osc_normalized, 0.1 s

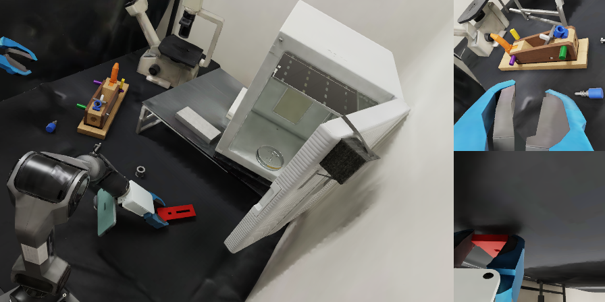R 353 -332 22, 49 -43 -76, 65 76 -1, 49. L 365 252 200, 78 -40 -47, -61 -63 -48, 30. Camera -174 -509 867, 74 13 -66, 47 -80 37

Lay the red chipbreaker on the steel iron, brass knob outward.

[0.001, 0.003, 0.065, 0.005, 0.000, -0.001, 0.56, 0.000, 0.000, 0.000, 0.000, 0.000, 0.000, 0.60]
